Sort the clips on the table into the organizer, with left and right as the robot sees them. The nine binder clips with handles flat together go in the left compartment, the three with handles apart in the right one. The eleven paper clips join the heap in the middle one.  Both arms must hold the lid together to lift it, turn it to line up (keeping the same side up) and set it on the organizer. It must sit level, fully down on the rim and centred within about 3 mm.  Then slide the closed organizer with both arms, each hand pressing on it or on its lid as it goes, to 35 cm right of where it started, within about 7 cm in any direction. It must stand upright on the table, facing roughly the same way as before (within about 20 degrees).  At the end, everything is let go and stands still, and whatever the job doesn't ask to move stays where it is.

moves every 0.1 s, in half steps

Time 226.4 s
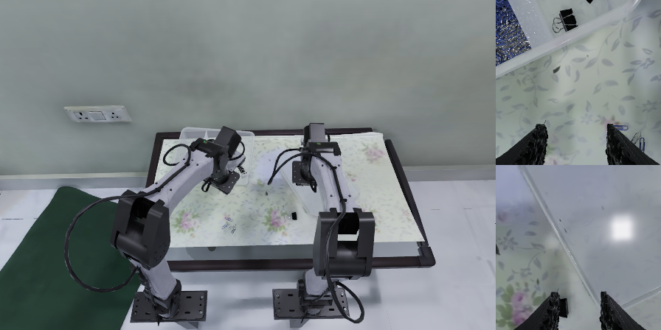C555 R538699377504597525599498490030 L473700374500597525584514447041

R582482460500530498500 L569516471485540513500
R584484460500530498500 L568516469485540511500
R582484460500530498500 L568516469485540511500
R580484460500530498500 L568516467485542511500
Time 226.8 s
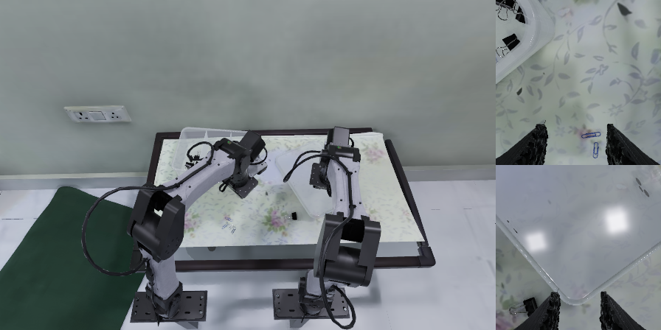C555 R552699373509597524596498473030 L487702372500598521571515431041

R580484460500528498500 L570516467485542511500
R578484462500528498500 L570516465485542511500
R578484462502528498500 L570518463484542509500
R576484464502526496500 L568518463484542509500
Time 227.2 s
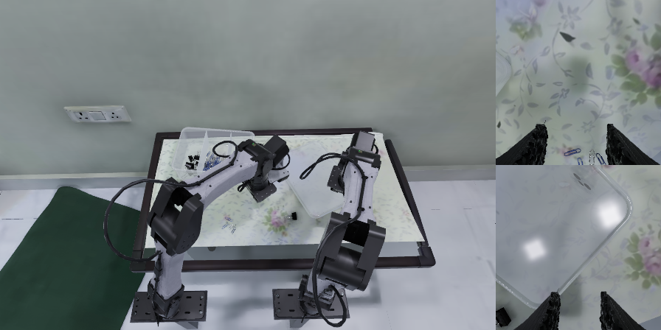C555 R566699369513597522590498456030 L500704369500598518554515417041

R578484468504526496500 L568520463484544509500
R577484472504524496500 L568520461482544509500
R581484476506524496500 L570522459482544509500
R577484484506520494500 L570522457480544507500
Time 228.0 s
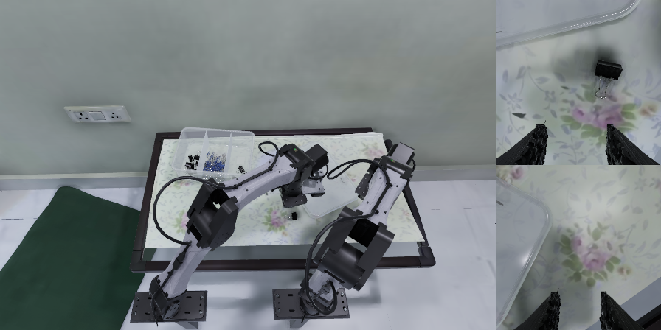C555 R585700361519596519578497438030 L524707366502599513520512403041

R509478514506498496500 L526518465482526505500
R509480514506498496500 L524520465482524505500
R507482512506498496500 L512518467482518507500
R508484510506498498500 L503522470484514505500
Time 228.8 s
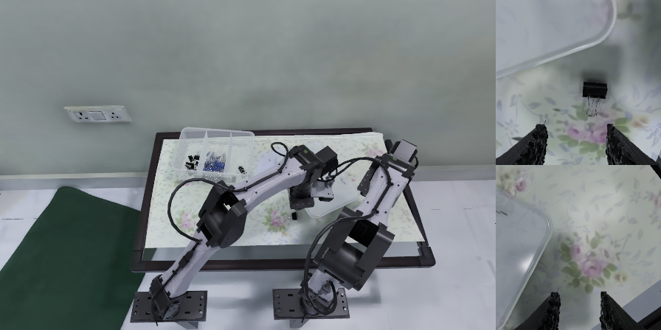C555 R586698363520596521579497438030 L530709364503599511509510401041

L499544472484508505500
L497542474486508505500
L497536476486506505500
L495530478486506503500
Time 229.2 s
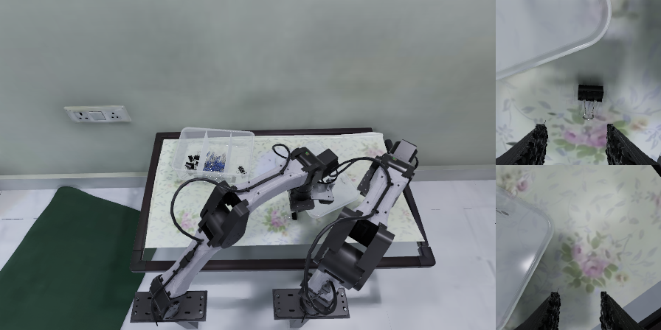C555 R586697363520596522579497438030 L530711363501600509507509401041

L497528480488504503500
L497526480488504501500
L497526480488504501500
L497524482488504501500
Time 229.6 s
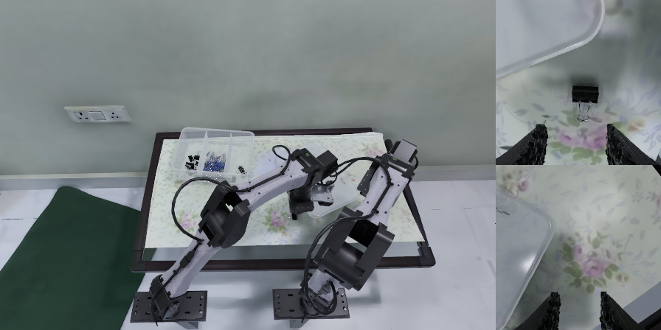C555 R586697363520596522579498438030 L529712362501600506506506400041

L499516488492504502500
L498508494
hold
hold
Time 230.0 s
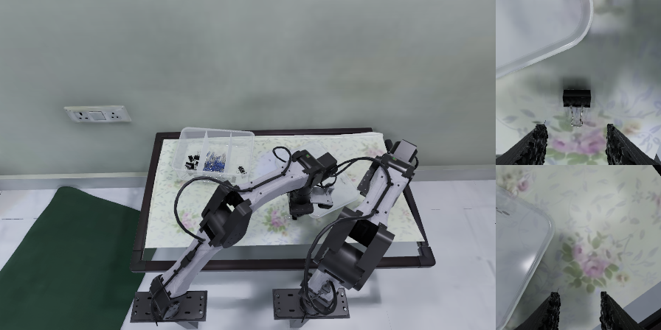C555 R586697363520596522579498438030 L530714361501600504505504400041

hold
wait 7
L498518502500498500500
L498538502500496500500
L500546504
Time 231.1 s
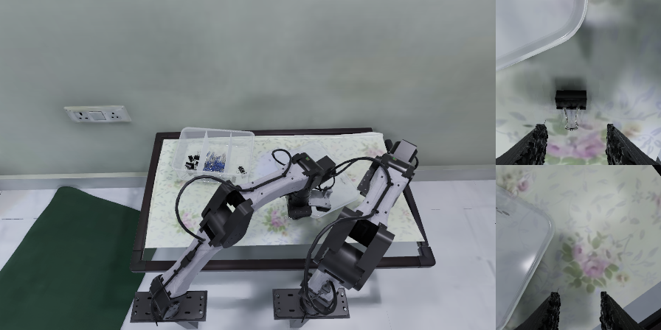C555 R586697363520596522579498438030 L528717360499600502505502400041

L508540508504496496500
L513522513506496494500
L513510513506498494500
L511502513504496494500
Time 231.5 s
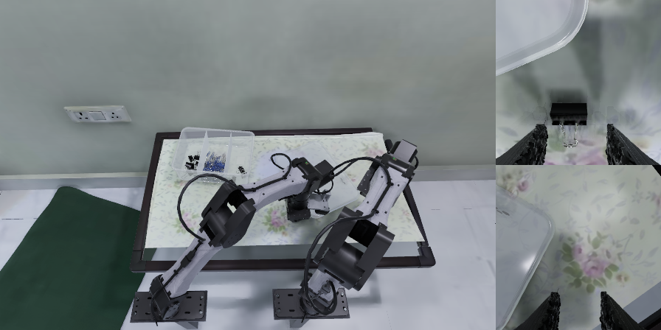C555 R586697363520596522579498438030 L528722360499600502505502400041

L508502510504496496500
L506502506
L506502506
L504512506
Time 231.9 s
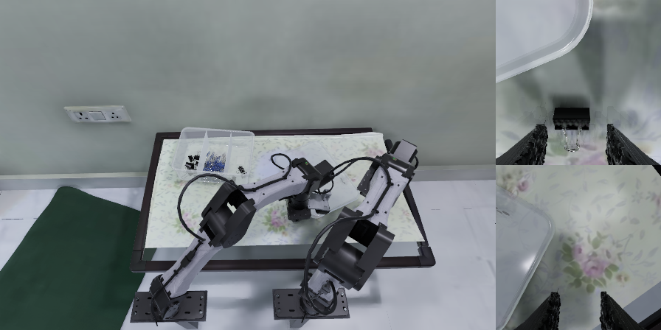C555 R586697363520596522579498438030 L529722360500600503505503400041

L502522506
L502524502
L502518502
L504510504502500500495
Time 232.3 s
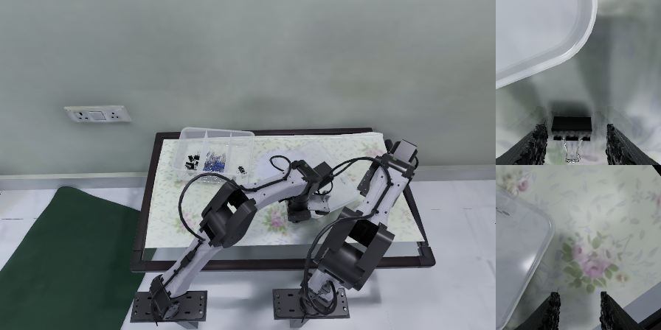C555 R586697363520596522579498438030 L529725361501600503506503400040

L500510504500500500495
L498508502500500502494
L498508502500500502494
L498508500500500502494
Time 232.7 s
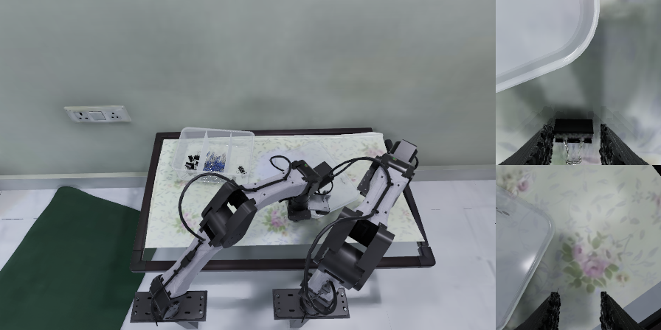C555 R586697363520596522579498438030 L530725361501600504506504400032

L498508500500500502494
L498508500500500502494
L498506500500500502494
L498504500500500502494
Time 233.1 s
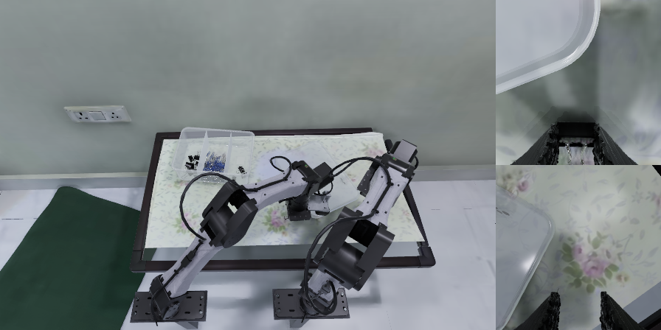C555 R586697363520596522579498438030 L529725361501600503506503400024

L498502502500500502494
L498502502500500500495
L500502502500500500495
L500486500500500500507
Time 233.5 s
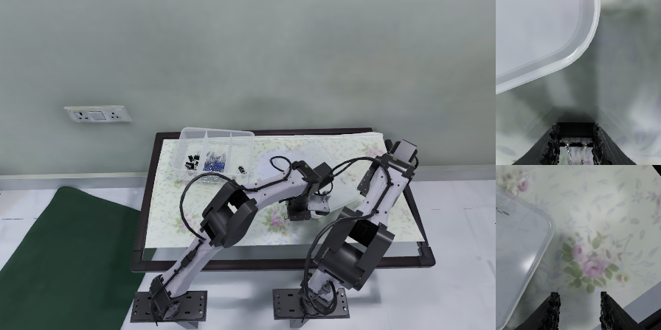C555 R586697363520596522579498438030 L529725361501600503506503400024

L500472500
L500436500
L500400500
L498410500
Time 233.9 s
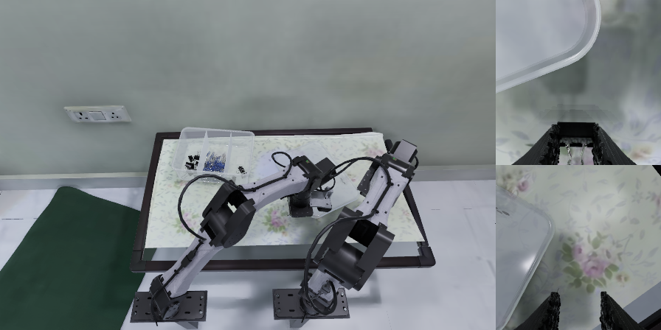C555 R586697363520596522579498438030 L531719362503600505506505400024

L490440494
L481472487496500508500
L484476489498500506500
L490476494
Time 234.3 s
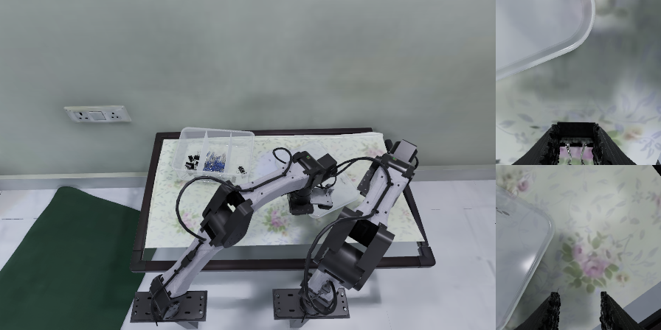C555 R586697363520596522579498438030 L530716361500600503506503400024

L496478500
L498480502
L502482504
L502486502
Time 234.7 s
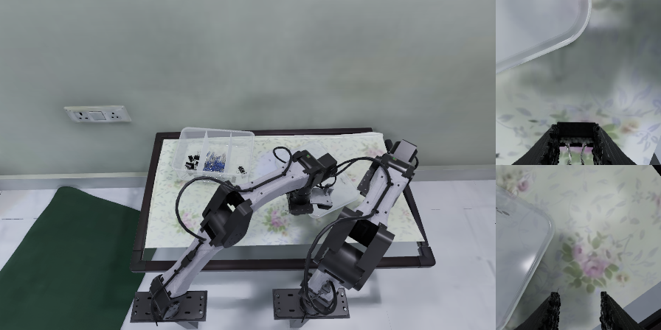C555 R586697363520596522579498438030 L529715361499600502506502400024

L502488502
L504488502
L504488502
L504490502
L502490502
L502490502
L502490502
L502494502
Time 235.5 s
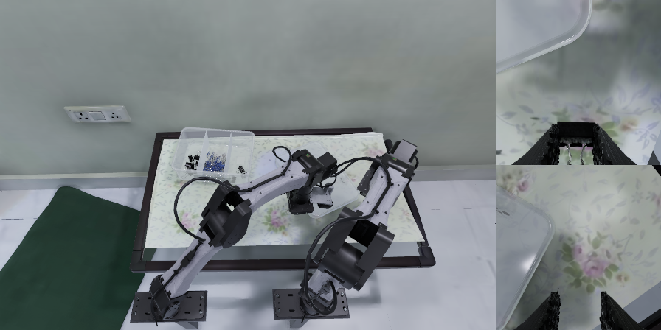C555 R586697363520596522579498438030 L529713361500600503506503400024

hold
hold
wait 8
L482494505500494500500
L461484510502490500500
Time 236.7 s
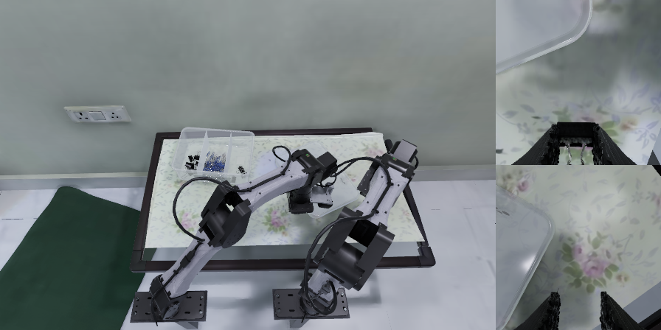C555 R586697363520596522579498438030 L528713361500600503506503400024

L437480513502484500500
L423474522504480498500
L416476530506476496500
L418482530508476496500
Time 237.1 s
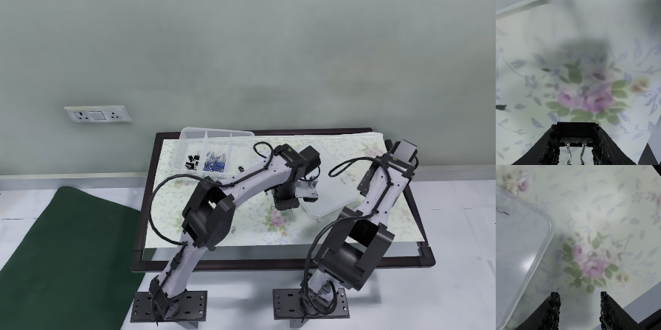C555 R586697363520596522579498438030 L516709363500600505516505401024

L421488528506478496500
L423490526506480498500
L423488528506480498500
L423488528506480498500
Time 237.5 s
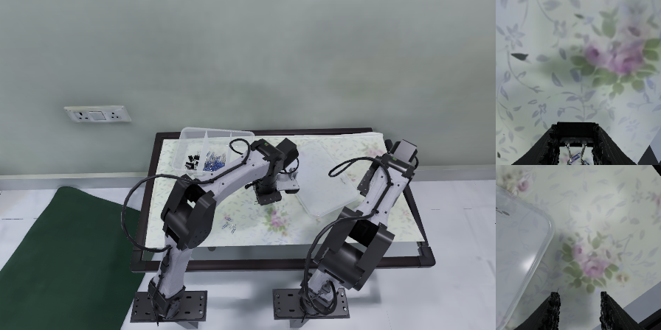C555 R586697363520596522579498438030 L503706366500600507528507404024

L421488526506480498500
L419488526506480498500
L419488526504480498500
L421488526504480498500
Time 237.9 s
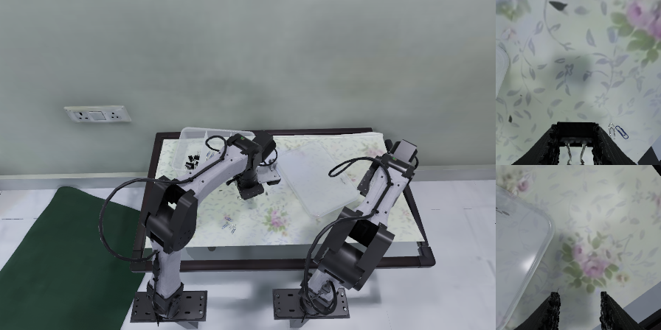C555 R586697363520596522579498438030 L491703369500600509538509408024

L421488526504482498500
L419490524504484498500
L421488524504484498500
L421486524504486498500
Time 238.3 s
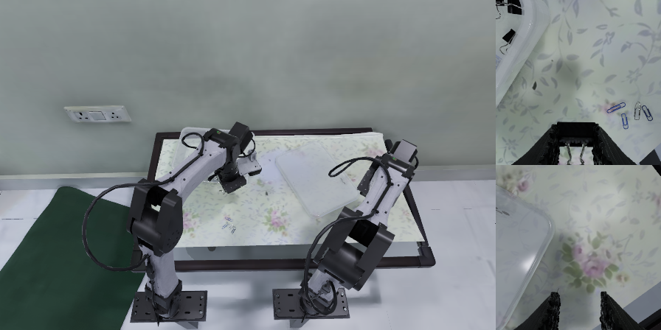C555 R586697363520596522579498438030 L478700374500599512550510414024

L423486526504486498500
L423486524502486498500
L423486524502486498500
L423484524502486498500
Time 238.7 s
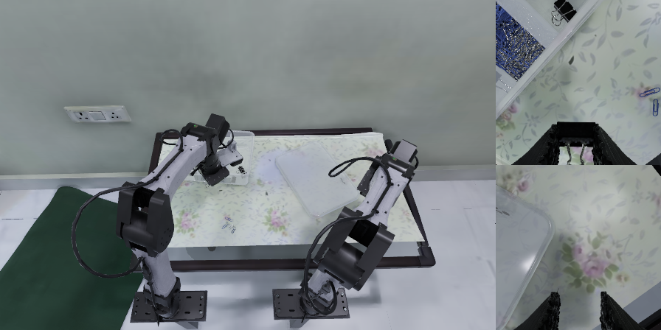C555 R586697363520596522579498438030 L463697379500599516561513422024

L425480526502488498500
L428474531504488496500
L432466537504488496500
L434462537502488494500
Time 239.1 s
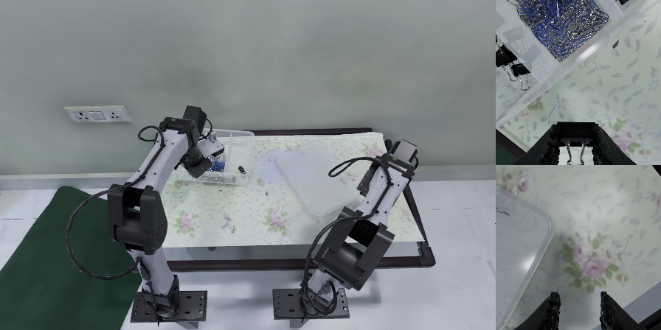C555 R586697363520596522579498438030 L450692385498598520569516429024

L438466537500488494500
L440478535494486494500
L450492540490488492500
L458500546488488489500
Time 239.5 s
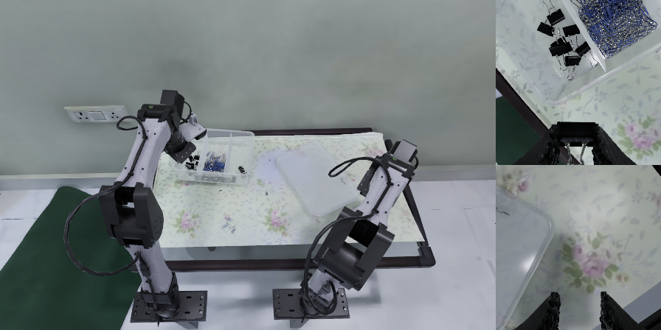C555 R586697363520596522579498438030 L439683393496596526576520439024

L473516555488488489500
L487530559489486487500
L504562550489486487500
L512588541489482485500
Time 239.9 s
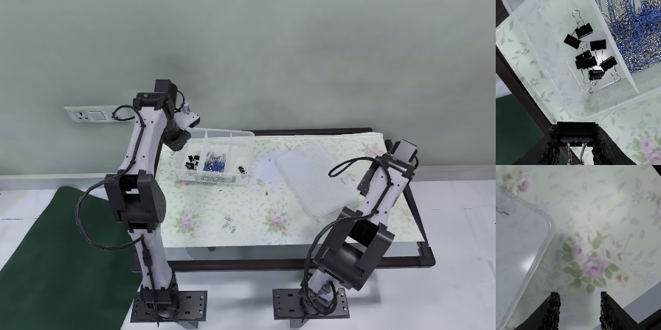C555 R586697363520596522579498438030 L435684402496597526581518444024

L515604531493480486500
L517614531497478486500
L518622533499480486500
L518616539503482488500
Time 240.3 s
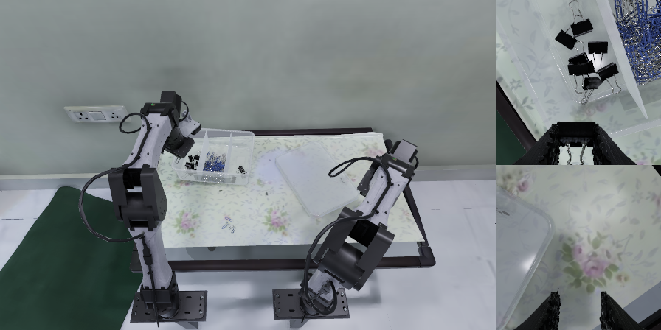C555 R586697363520596522579498438030 L436697403496597523587515452024

L518604541503486488500
L516598537502492490500
L517588531500496492500
L517582523498498492500
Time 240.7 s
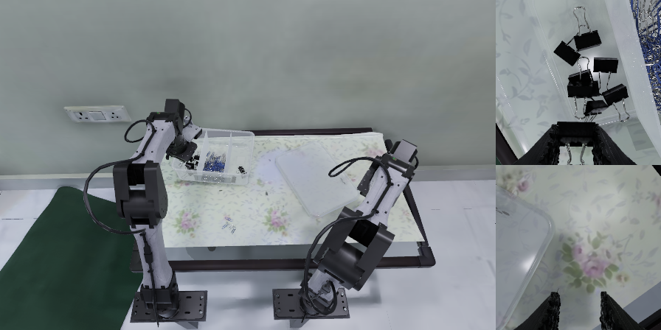C555 R586697363520596522579498438030 L436706406496597525589514457024

L515568517498500492514
L516558511496500492506
L516546507496500494500
L516538505494502494500
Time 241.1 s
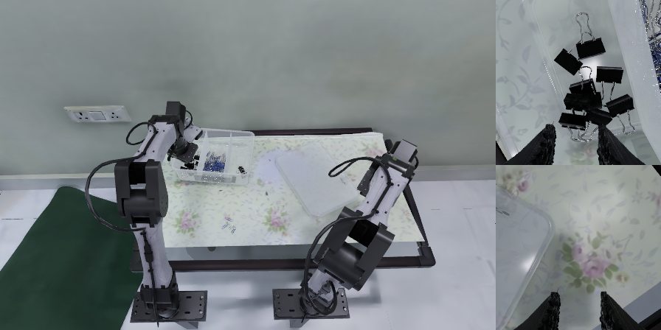C555 R586697363520596522579498438030 L436709407497596527590515458030

L516518497492502494500
L517498489492502494500
L523474473490506494500
L528452463488508495500
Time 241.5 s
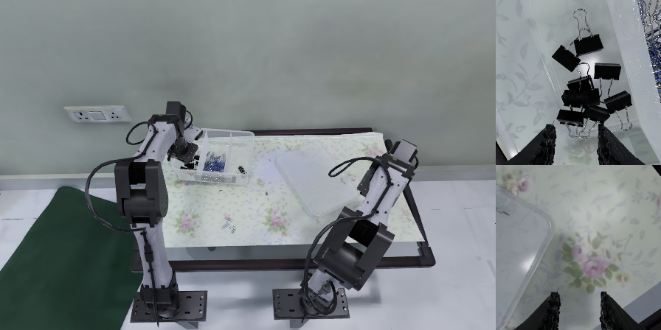C555 R586697363520596522579498438030 L436709407497597525590514458030

L537440448490512496500
L543432436492514498500
L548444424490514498495
L548468412486514497495
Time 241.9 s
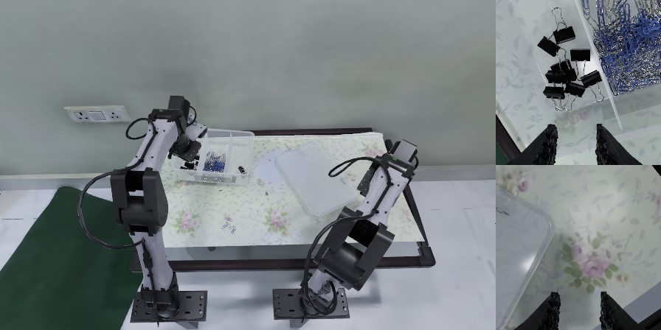C555 R586697363520596522579498438030 L442697399498597525587514453027

L547498402480514499494
L547514400478512501494
L546520406480512501494
L546518410484510501494
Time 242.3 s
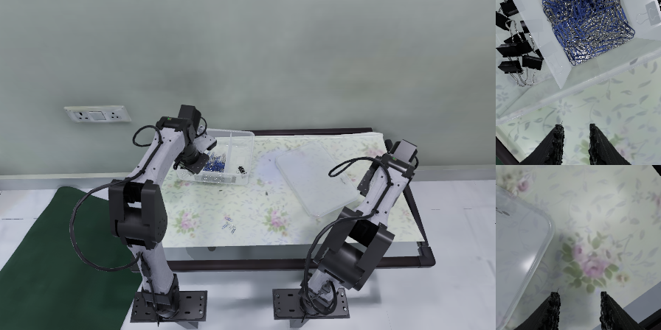C555 R586697363520596522579498438030 L450697386499598519583511446019

L544522412486510501494
L542524414486508501500
L542528418486508501500
L542532424488508501500
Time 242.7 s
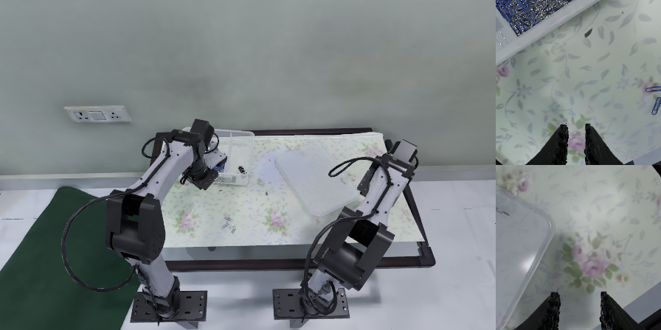C555 R586697363520596522579498438030 L456699374499599514580509440014

L542536426488508501500
L541538428490508502500
L543538432492506502500
L541538438492506502500
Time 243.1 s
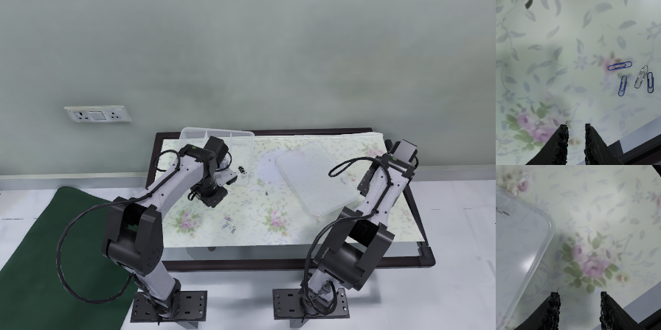C555 R586697363520596522579498438030 L464704360498600507575506434014

L528528457
L524528465496502500500
L521528469496502498500
L524530467
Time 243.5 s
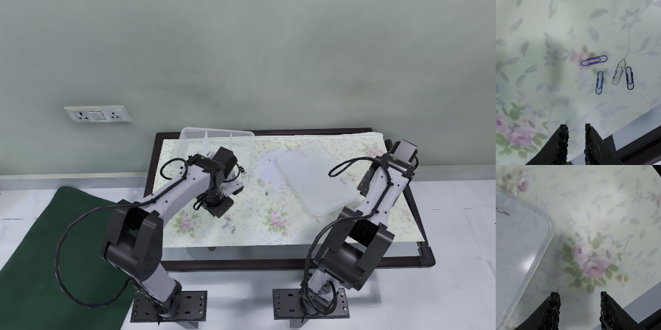C555 R586697363520596522579498438030 L467707356498600506574505433014

L521528469496502500500
L515520481
L509520488
L504522492498500500500
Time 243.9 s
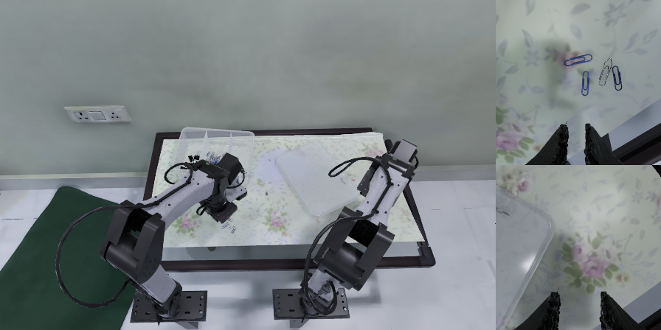C555 R586697363520596522579498438030 L469710352498600505573505432014

L504526490
L504528490
L506528492
L504530492496502500500
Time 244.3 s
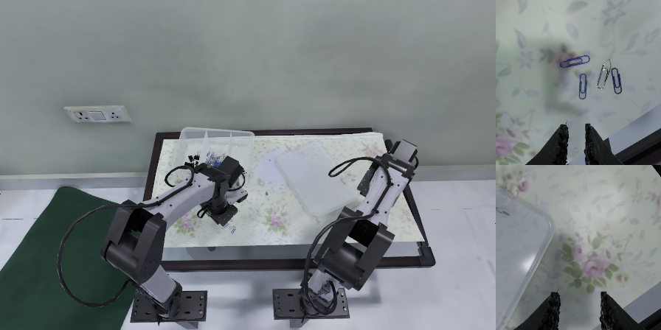C555 R586697363520596522579498438030 L470712352498600505573505432014

L504526492
L502522492
L502520492494502502500
L502518490494502502500
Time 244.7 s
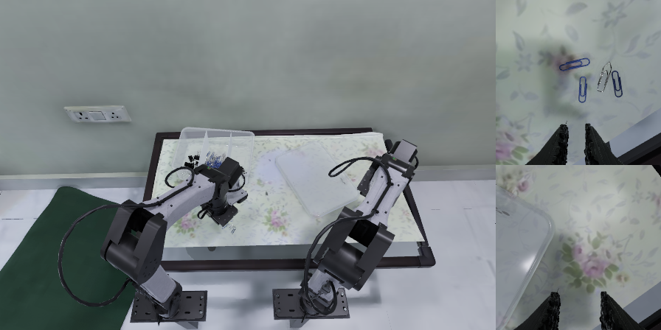C555 R586697363520596522579498438030 L470713352499600506573505432014

L502518490494502502500
L500518490494500502500
L500514492494500502500
L500510494
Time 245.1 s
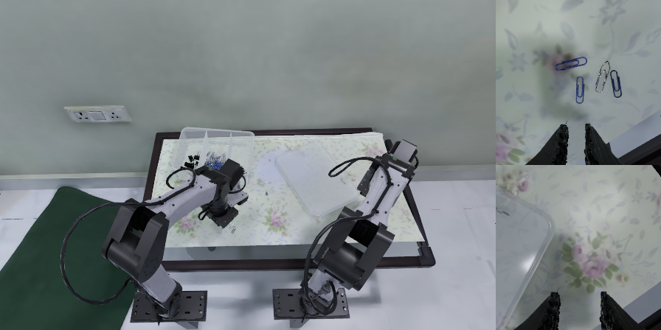C555 R586697363520596522579498438030 L470715351498600505572505431014

L502506496
hold
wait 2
L502526498
L502552498
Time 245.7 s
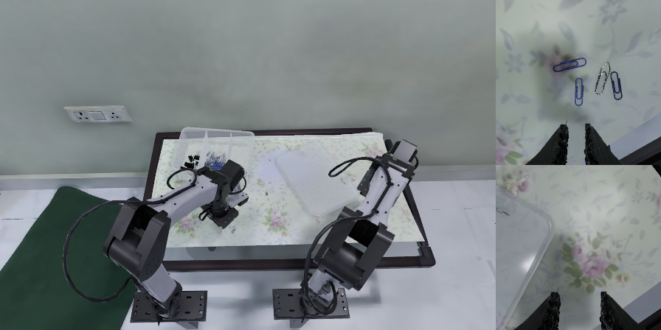C555 R586697363520596522579498438030 L470717351497600503572504431014

L502562498
L506554504
L509526512504502494500
L511508515506502494500
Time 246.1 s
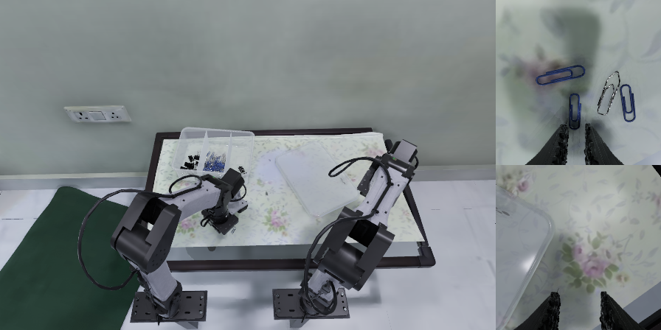C555 R586697363520596522579498438030 L470725350497600502572504431014

L510500510504502494500
L506500506
hold
hold
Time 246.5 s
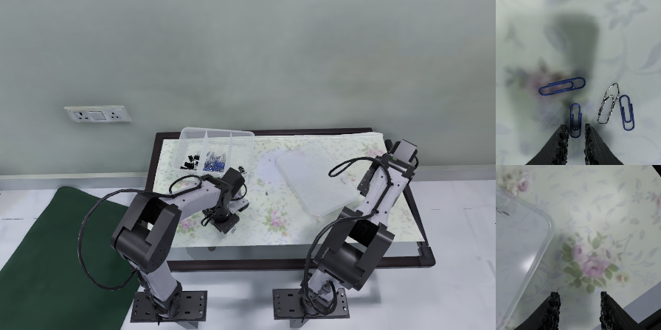C555 R586697363520596522579498438030 L470725351498600503573504431014

L500506500
L500510500
L500516500
L500520500
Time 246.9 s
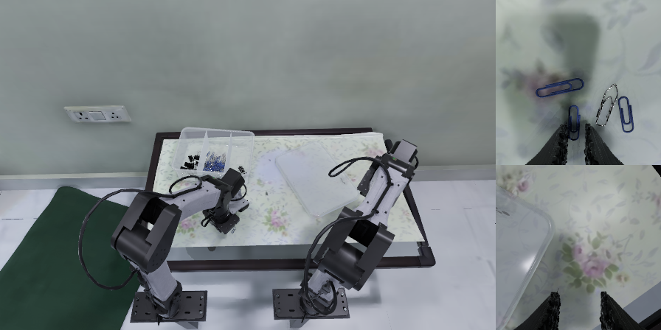C555 R586697363520596522579498438030 L471726351499600503573503431014

L498518498500502502495
L498518498500502502495
L496518498498502502495
L496516498498502502495
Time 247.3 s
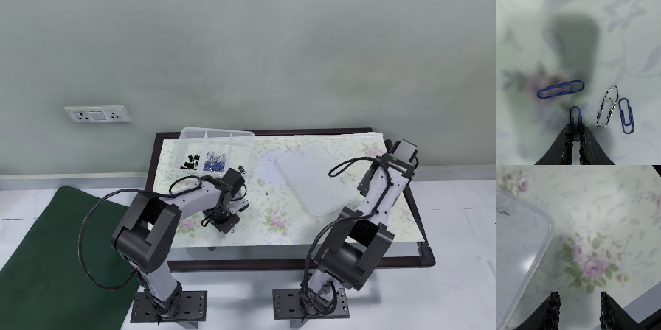C555 R586697363520596522579498438030 L471726351499600504573503431007

L496514496498502502495
L496514496498502502495
L496514496498502502495
L496514496498502502495
L496494496498502502507
L496472496
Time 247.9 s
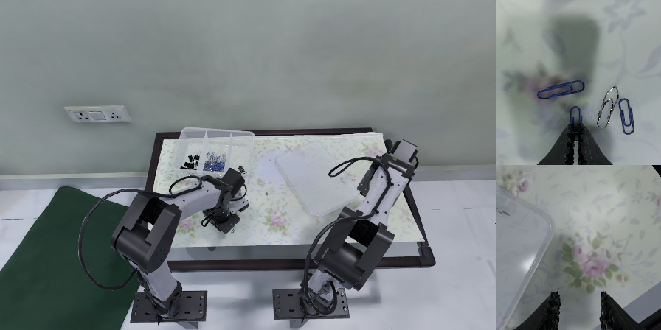C555 R586697363520596522579498438030 L471726351499600504572503431006

L496436496
L496402498
L500406502
L498426500
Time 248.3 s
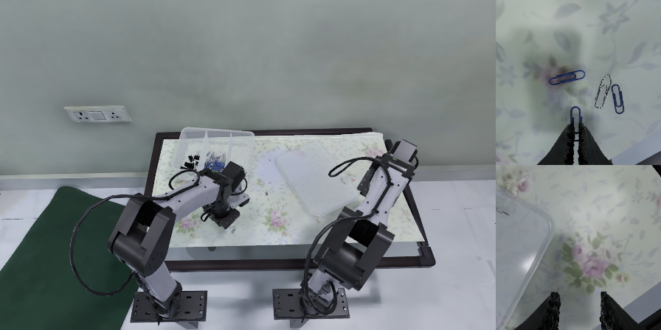C555 R586697363520596522579498438030 L471718352499600504572504431006

L494456492
L492468490
L496470496
L500470498
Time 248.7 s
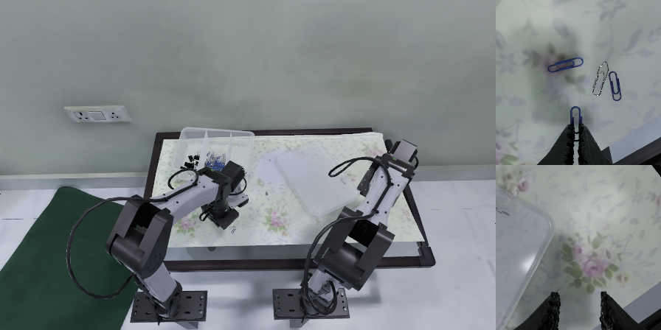C555 R586697363520596522579498438030 L470717350497600502572503431006

L502470502
L502476504
L502488502
hold
